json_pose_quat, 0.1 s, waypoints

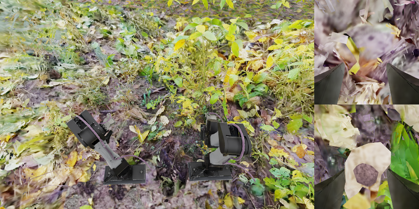R 225 -286 310, 61 -23 -76, -15 -97 18, 60. L 224 384 321, 18 -37 -91, -74 -66 12, 62. Camera -177 37 1361, 53 0 -85, -4 -100 -3
{"right": {"position": [0.225, -0.286, 0.310], "rotation": [0.109, 0.937, -0.043, 0.329], "gripper": 0.060}, "left": {"position": [0.224, 0.384, 0.321], "rotation": [0.138, 0.896, -0.390, 0.160], "gripper": 0.062}}

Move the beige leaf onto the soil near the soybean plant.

{"right": {"position": [0.226, -0.246, 0.315], "rotation": [0.093, 0.916, -0.147, 0.362], "gripper": 0.058}, "left": {"position": [0.239, 0.401, 0.339], "rotation": [0.089, 0.920, -0.331, 0.189], "gripper": 0.072}}
